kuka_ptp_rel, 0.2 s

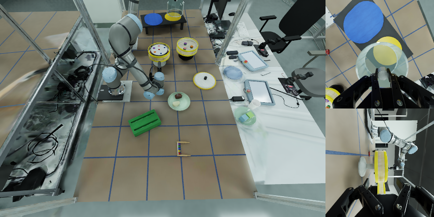R joints 62 -64 124 -59 -28 88, 399 -168 132, 0 100 0, 0 0 100, 88. L joints -51 -113 -65 -91 90 -111, 592 686 324, 0 0 -100, 49 87 0, 32. Camera 424 -1125 998, 0 49 -87, 100 -1 -1

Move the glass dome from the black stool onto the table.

L: PTP_REL {A1 -1.91, A2 0.30, A3 1.86, A4 -2.16, A5 0.03, A6 -1.91}
L: GRIP(0.3)
